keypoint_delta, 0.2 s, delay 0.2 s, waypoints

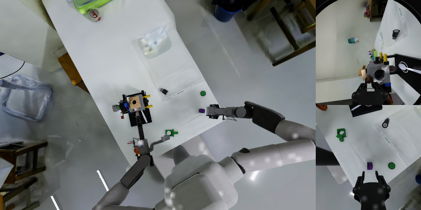R 307 1254 29, -50 86 4, 10 1 100, 41. L -120 1118 8, -19 0 98, -11 99 -2, 14. Camera 1318, -1 100 5, 100 1 0

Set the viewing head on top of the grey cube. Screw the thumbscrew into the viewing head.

R499500500500500496501500505 L499500502496486498504517500
